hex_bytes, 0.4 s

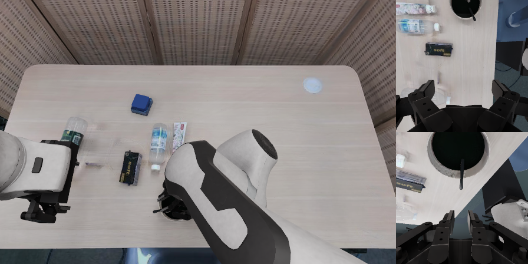R -84 631 52, -64 73 -26, 37 -1 -93, 22. L -269 488 76, 1 100 1, -1 1 -100, 85. Camera 808, 0 93 37, 100 0 0

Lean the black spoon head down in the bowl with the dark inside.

801804802800800800BDC800800800800800800003
